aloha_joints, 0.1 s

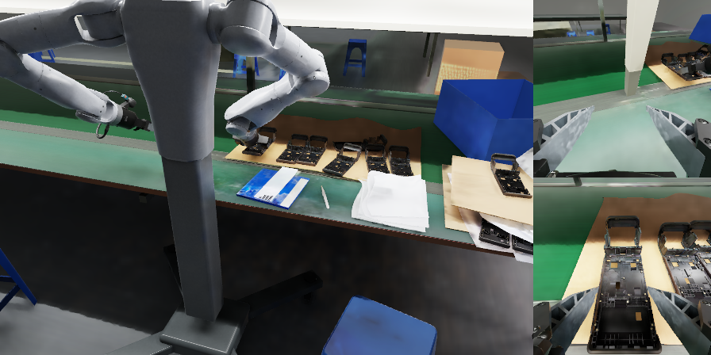R joints -36 -63 -25 -90 102 -21 -59, 415 -72 41, 68 -2 -73, -4 -100 0, 75. L joints 165 -36 -106 -120 -43 -7 4, 248 304 146, 78 -21 -59, -26 -97 0, 83. Camera -923 -519 723, 83 25 -50, 29 -96 0
[2.884, -0.633, -1.851, -2.099, -0.747, -0.122, 0.078, 1.00, -0.633, -1.094, -0.430, -1.568, 1.776, -0.364, -1.032, 0.91]

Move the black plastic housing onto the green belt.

[2.884, -0.633, -1.851, -2.099, -0.747, -0.122, 0.078, 1.00, -0.633, -1.155, -0.407, -1.522, 1.794, -0.342, -1.045, 0.84]
